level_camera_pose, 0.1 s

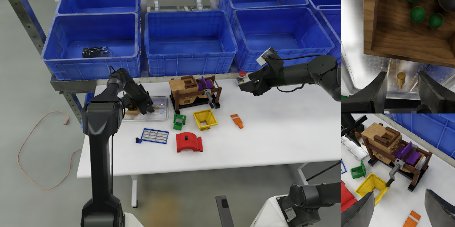R 265 480 526, -58 64 50, 65 0 76, 59. L -93 714 612, 46 88 9, -18 0 98, 35. Camera 733, 0 78 63, 100 0 0
R566620382442564550565500576059 L477679403546588509482500598035

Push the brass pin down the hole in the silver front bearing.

R566620382442564550565500576060 L477679403546588509483499599034
